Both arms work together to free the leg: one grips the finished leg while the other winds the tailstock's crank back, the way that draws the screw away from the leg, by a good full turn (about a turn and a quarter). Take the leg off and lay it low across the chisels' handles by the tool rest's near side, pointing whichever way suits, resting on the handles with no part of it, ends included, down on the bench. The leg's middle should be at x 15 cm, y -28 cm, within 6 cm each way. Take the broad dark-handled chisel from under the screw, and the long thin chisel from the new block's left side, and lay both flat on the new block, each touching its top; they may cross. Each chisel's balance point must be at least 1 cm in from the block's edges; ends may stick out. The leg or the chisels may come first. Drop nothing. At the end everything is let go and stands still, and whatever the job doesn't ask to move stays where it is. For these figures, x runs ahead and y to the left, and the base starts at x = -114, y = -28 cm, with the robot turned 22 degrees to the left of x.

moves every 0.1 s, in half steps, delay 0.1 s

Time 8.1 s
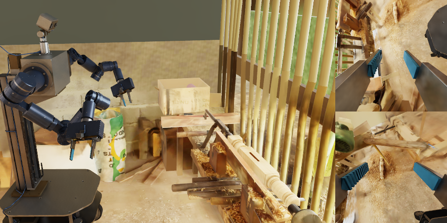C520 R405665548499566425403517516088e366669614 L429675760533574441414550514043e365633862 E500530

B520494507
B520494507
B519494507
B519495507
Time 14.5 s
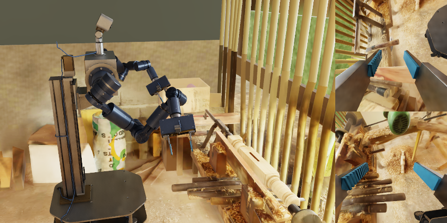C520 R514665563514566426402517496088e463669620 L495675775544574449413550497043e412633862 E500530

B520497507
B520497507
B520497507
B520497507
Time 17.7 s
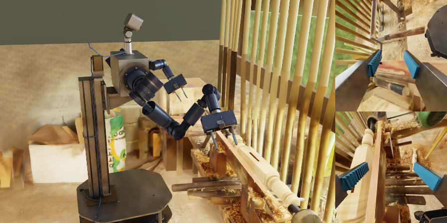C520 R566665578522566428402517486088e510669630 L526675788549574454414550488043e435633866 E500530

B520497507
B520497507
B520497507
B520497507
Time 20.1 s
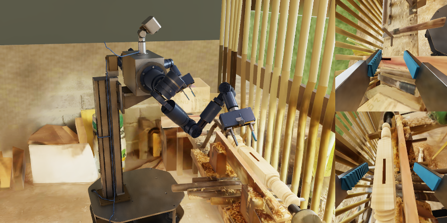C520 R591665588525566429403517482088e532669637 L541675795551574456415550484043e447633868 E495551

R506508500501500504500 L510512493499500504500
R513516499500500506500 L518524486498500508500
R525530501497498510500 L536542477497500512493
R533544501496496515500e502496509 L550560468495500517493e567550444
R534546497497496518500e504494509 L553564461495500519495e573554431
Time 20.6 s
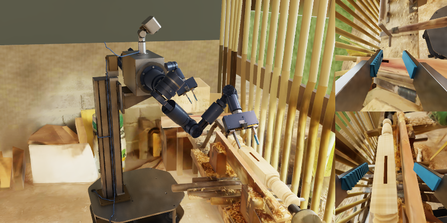C520 R595670588521567429402510480088e533669637 L546683792546577455411543483037e454637864 E495551

R534546497498496516500 L554564457494498521500
R526542489499496510500 L551562460495500517495
R518536480500498506500 L548558464496500515500
R512530472 L535552464497500510500e541532437
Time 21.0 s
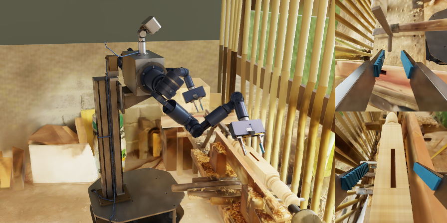C520 R602680586517568428403501477088e534669637 L557698784534581453406529481031e468645851 E495551

R507528469 L526546466e521540441
R507528469 L519548470
R507528469 L516544471
R505520476 L512532479
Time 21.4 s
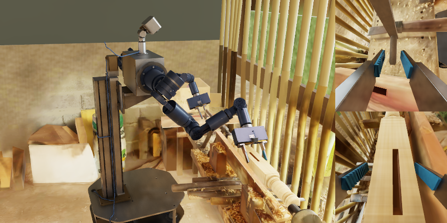C520 R604686580517568428403500477088e533670633 L564708778532581452405526481030e474650840 E495551

R502512486 L508520486
R502506494 L504508493e502514480
Le500510485
hold
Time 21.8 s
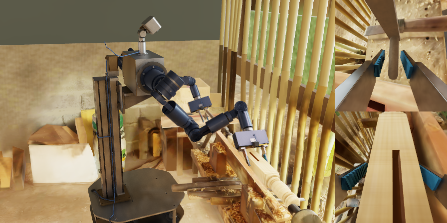C520 R604689577517568428403500477088e533672631 L565712775532581452405526481030e475653836 E495551

hold
hold
R496500499500502500479
R494502498500502500479 L498498499
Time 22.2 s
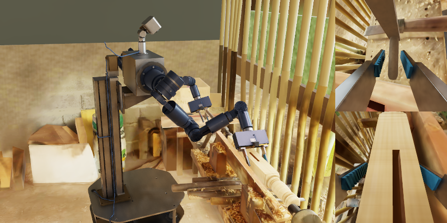C520 R604689577516568428403500478080e533672631 L565712775532581452405526481030e475653836 E495551

R496500499500502500460 L494498498
R498500499500500500460 L494500498
R501496498500500500460 L492502500
R501494496500500500460 L490502499
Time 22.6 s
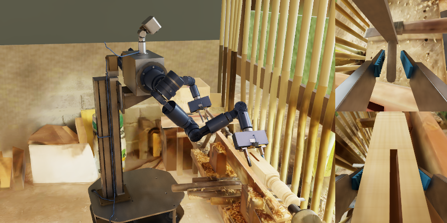C520 R603689577516568428402500478068e532672631 L564712774533581451405527481030e475653835 E495551

R501496496500500500460 L470496496495500524500e516492486
L450490492491500545500e541470478
L451478488491500547495
L457468490491500547495
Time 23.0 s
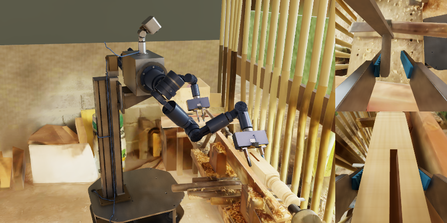C520 R603689577515568428402499478068e533672631 L556712774514584448402504480029e479650833 E495551

L462464489491500545500
L467460491491500539500
L473456492493500531500
L477456493495500524500
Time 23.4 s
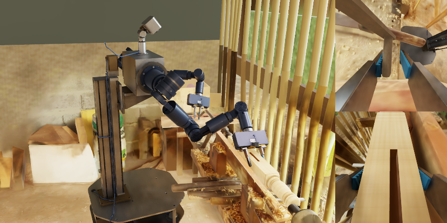C520 R603689577515568428402499478068e533672631 L547705773487581443406471480027e489640828 E495551

L485456496496502513500
L490456499
L506482502504500480500
L520510504508500457500
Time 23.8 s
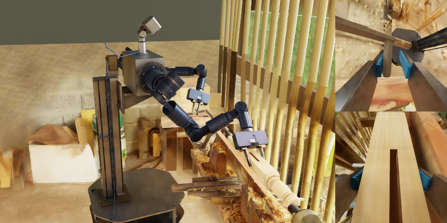C520 R603689577515568428402499478068e533672631 L545696771483579442407467482027e490637828 E495551

L515520506514500435500
L513516506516500421500
L512514508517500418500e368602533
L514512508517498418500e358606504
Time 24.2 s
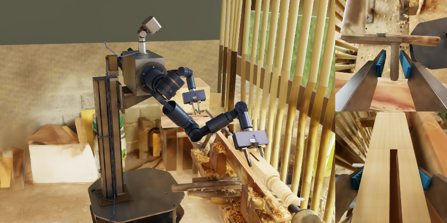C520 R603689577515568428402499478068e533672631 L550698772527583451404520481026e470653840 E495551

L517506505515498419500
L517502505516500421500
L512500503513500433500
L510498503511500445500e395546445
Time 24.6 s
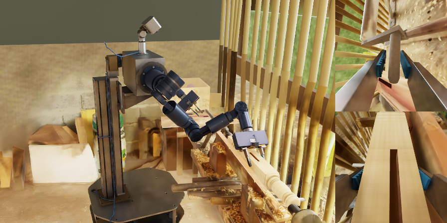C520 R603689577515568428402499478068e533672631 L555698774572557460434573486026e442671837 E494551

L504498499506500473500
hold
hold
hold
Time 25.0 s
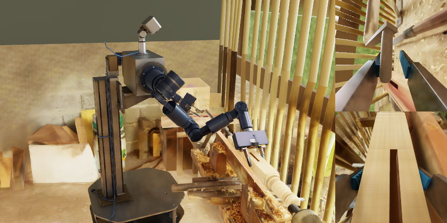C520 R603689577515568428402499478068e533672631 L556699774581545462448585490026e430677831 E494551

L499482504
L496468507
L491462504
L484460499
L486462498
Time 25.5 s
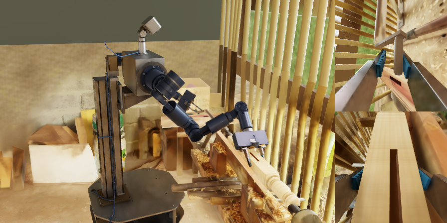C520 R603689577515568428402499478068e533672631 L554693775580546462447584490026e431676833 E494551

L492464500499500504500
L498464499498500508500
L502464501498500508500
L506466502499500512500
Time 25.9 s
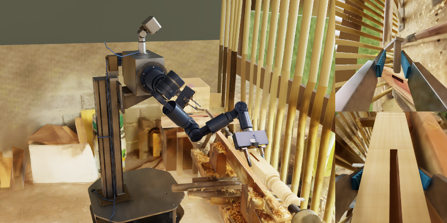C520 R603689577515568428402499478068e533672631 L552686774578549461444582489027e435674835 E494551

L508466502498500516500
L513466504496500520500
L515472504495500524500
L522474504494500529500e585450514
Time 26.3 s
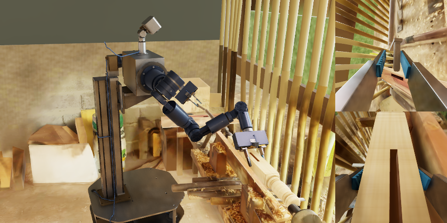C520 R603689577515568428402499478068e533672631 L554680775570559460432572487027e449667839 E494551

L525478507492500535500
L531480507490500541500
L533486507491500545500
L535492508492500542500
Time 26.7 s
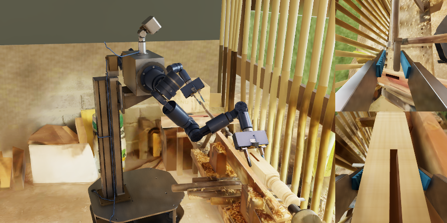C520 R603689577515568428402499478068e533672631 L559677776550575456414547483027e468654841 E495551

L537500508493500540500
L536506506493500533500
L534508503493500525500
L532518505496500522500
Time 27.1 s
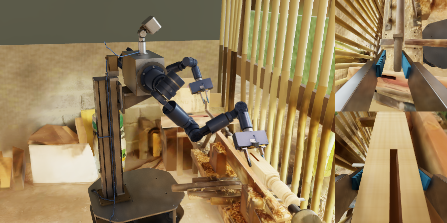C520 R603689577515568428402499478068e533672631 L566679778527583451404520481027e484640836 E495551

L532522505497500518500
L532528505497500512500
L530534504498500506500
L514516502504498480500
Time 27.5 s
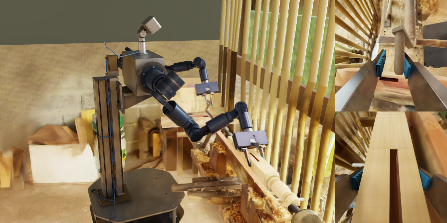C520 R603689577515568428402499478068e533672631 L573685780517584449402508481027e490634831 E495551

L501494498508498457500
L498490499512502435500
L507486504517500419500
L503486505517500418500
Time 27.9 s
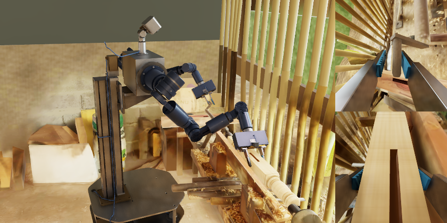C520 R603689577515568429402499478068e533672631 L576683779550574455414548483026e476649836 E495551

L499486504517500418500
L492488500517498419500e354606450
L488490499514500421500
L488496497512500435500
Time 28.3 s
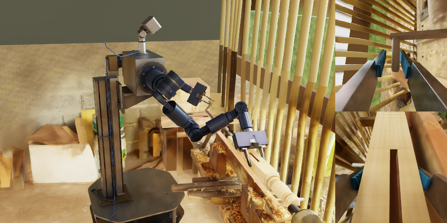C520 R603689577515568428402499478068e533672631 L576679780587534463461592492026e448672833 E495551

L488496497509500446500
L492498498504500472500
hold
hold
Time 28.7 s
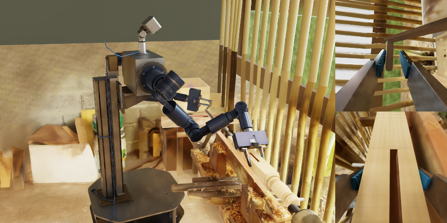C520 R603689577515568428402499478068e533672631 L574679780593508464491600498026e434680822 E495551

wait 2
L499500496
L498502493
L517514499
L538526506499500504500
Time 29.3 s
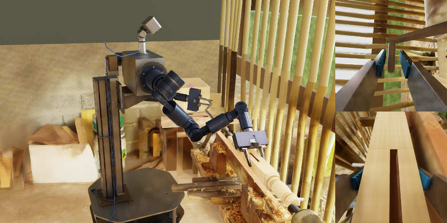C520 R603689577515568428402499478068e533672631 L575679779593508464491600498026e435680822 E495551

L537528508497500510500
L531530507499500512500
L525538507497500518500
L519542505495500526500
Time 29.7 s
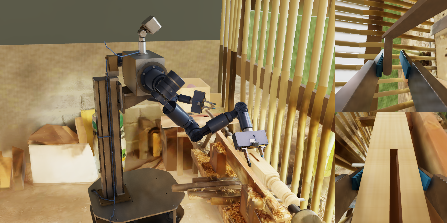C520 R603689577515568428402499478068e533672631 L582686781592514464484599496026e442677824 E495551

L512546503495500534500
L503550503494500538500
L492552500492500542500
L484552498491500547500
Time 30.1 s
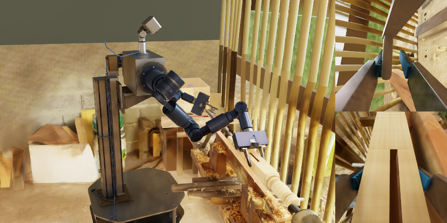C520 R603689577515568428402499478068e533672631 L584697781586536463458590491026e451672831 E495551

L474548497491500554500
L464544496491502556500
L456536494491502556500
L452528493490500557500
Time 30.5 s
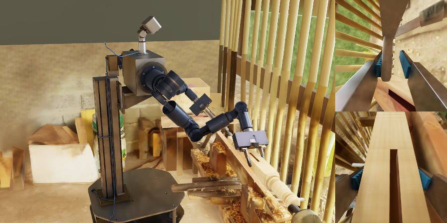C520 R603689577515568428402499478068e533672631 L577707779564564458426565485027e463660839 E495551

L446518491488500557500e551466487
L443510488488500557500e549474474
L444502486488500557500
L442490486488500557500
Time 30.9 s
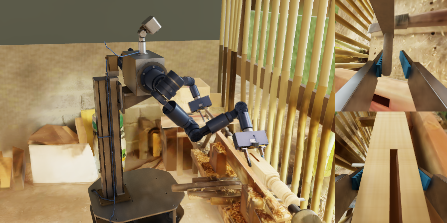C520 R603689577515568428402499478068e533672631 L565713778531582452405524480027e475651838 E495551

L446480487490500551500
L449472488491500547500
L455466489489500545500
L462462489491502541500
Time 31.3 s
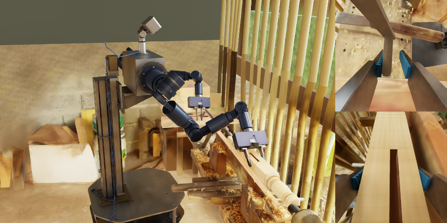C520 R603689577515568428402499478068e533672631 L552710776498584445403484480027e486641832 E495551

L469460493493500531500
L475456493495500524500
L481456495496502515500
L487452496497500510500
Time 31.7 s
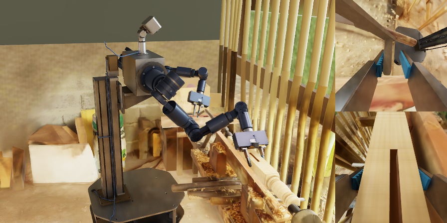C520 R603689577515568429402499478068e533672631 L546701775479578442409462482027e494632826 E495551

L490454499
L494454498
L498474499e498504501
L500494500e500506494
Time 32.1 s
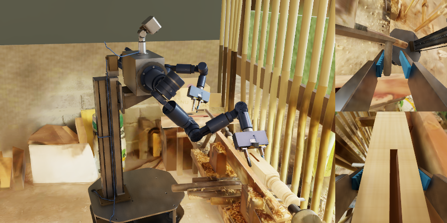C520 R603689577515568429402499478068e533672631 L544692774477577441410459482027e494629828 E495551

L500496500
hold
hold
R500496500 L499496502
R500490500 L503492505
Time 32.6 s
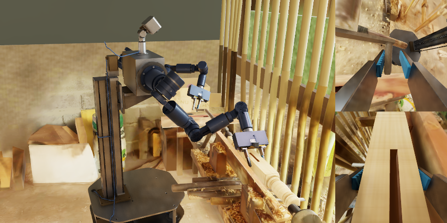C520 R603689577515568429402499478068e533671631 L545691774477577441410460482027e494629827 E495551

R500476500506500502490 L506478516500500500507
R501466498512500501490 L509464527500500500507
R502464501512502501490 L509464536502490499500
R501462504512502501490 L505470541504482499500
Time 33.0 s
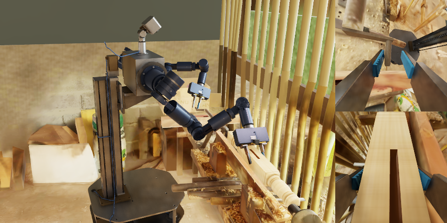C520 R603684577514573433402498478068e537669631 L546686778478577441411460481033e494627829 E495551

R498462514505500497490 L493490546507470498500
R496464522500500494490 L487506546509456498500
R491442518495502488490 L482514549509454498500e420564563
R490418514490502485490 L483512547511454497500e422556549
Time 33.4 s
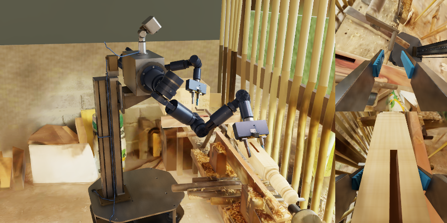C520 R602675579516574434402502479068e540666633 L545684787494581442419462455033e483634842 E494551

R463434504493500481490 L483514545511454497500
R438454497497500481490 L483514547511456497500
R410482489500502484490e440528523 L483514547511456497505
R390500484503502482490e418536525 L483512547509454496505
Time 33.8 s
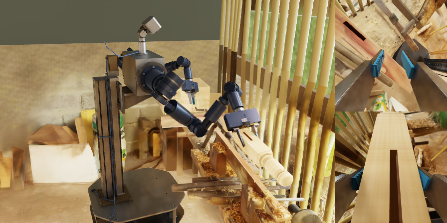C520 R592663580525568431403515480068e536668635 L541686797516586451440468426035e467643852 E494551

R382508483505502483490 L481512546511454497500
R382506483502502484490 L481512547511454497500
R394520485501502490490 L483512547511454497500
R406536486 L483512545511454499500
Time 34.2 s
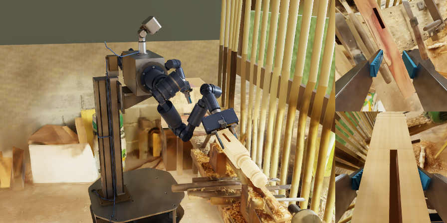C520 R567664576532566432406528482068e516675637 L538688807534588467472476407037e454649856 E494551

R430568489499500510490 L481512545511456499500
R451598490496498522490 L481512547511456497500
R468606495494496527490e392510443 L492518537509462498500
R480604498497498526490e431506441 L497526526506472500500
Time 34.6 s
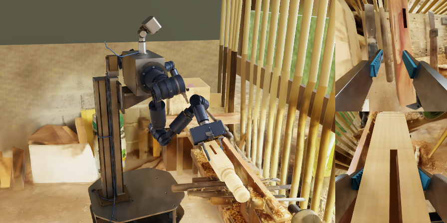C520 R553681574526568431404519481068e489679632 L534691817543589488506484402038e447654855 E494551

R488596497495498524490 L509536513504486499500
R494594498496498522490 L518544501
R498572499498500516490 L515532498
R498552499500500508490e493502473 L509520498
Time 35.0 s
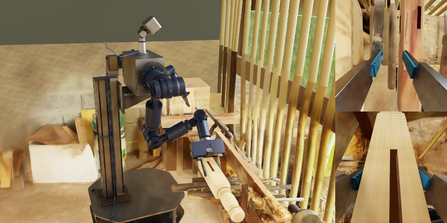C520 R551702573515569429402502480068e479680624 L536699820544590494516486402038e446658852 E494551

R500538500e492502469 L504508499
R499530498
R500522500
R500514500
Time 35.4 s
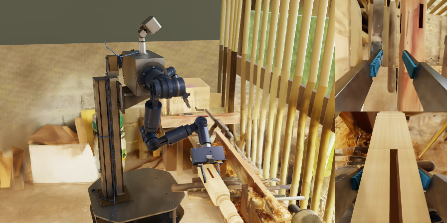C520 R551710573514570429402499481068e477680620 L537701820544590494516486402038e446659851 E494551

R500506500
Re503500490
Re503500490
hold
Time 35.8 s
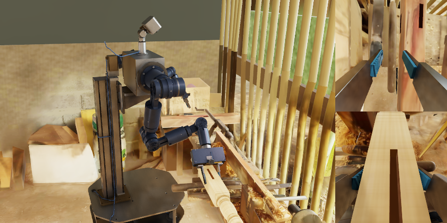C520 R551711573514569429402500481068e477680619 L537701820544590494516486402038e446659851 E494551

hold
hold
R500500500500500500523 L510508501
R500500500500500500523 L521516500
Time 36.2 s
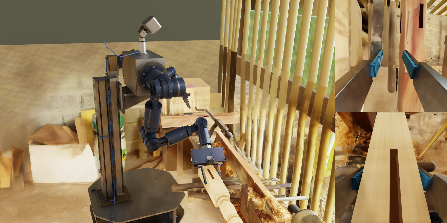C520 R551711573514569429402500481072e477680619 L537702820544590494516486402038e446659851 E494551

R500500500500500500515 L529524500500498500500
L537530500
R499490504 L537532500
R498480508e511502491 L534534499
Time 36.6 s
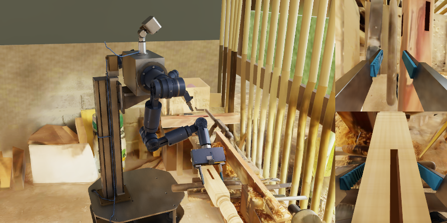C520 R551711573514569429402500481091e477680619 L544708820543590495516486402038e449660848 E494551

R495464517e519502497 L530540498
R495448524 L526546497
R494436521502500494500 L520540495
R491428516501500488500 L518534497
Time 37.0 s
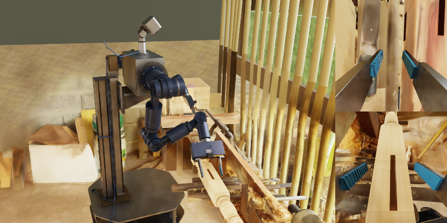C520 R550701577515569429402501480091e480681619 L550717820544590495517486402038e452662845 E494551

R488420505503502476500 L513524497
R485414494503502468500 L509514498
R488436492501500475500 L504508501
R493458496500500484500 L501506504
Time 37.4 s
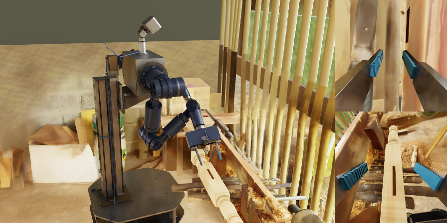C520 R548684578527566430404519481091e480680621 L553722820544590495516486402038e453663843 E494552

R496480499502500492500 L498506506
R499496498 L498506508
L500504500
L500502492
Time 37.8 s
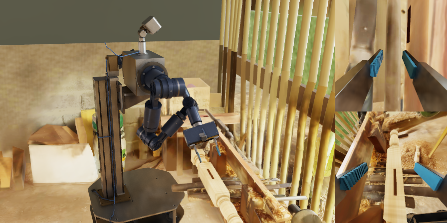C520 R547680577530565431405524481091e479680621 L553723820544590494516486402038e453663843 E494552

L500508494
L501516498
L501510498500498500462
L501500498500498500462
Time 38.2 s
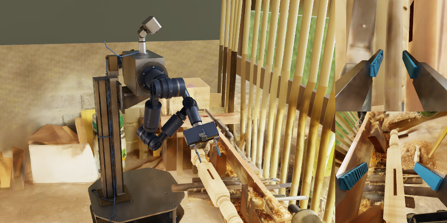C520 R547680577530565431405524481091e479680621 L553725820544590495516486402035e453664842 E494552

L500498500500500500468
L500500500500500500468
L500500500500500500468
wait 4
L500488500
L500476500
L500454500
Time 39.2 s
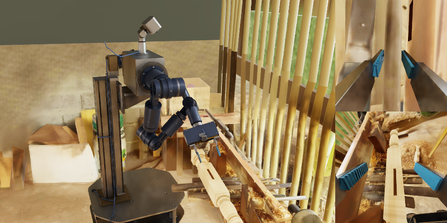C520 R547680577530565431405524481091e479680621 L552724819543590495516486402033e453664842 E494552

L502434501
L504422501
L506414500
L526436491500510500490
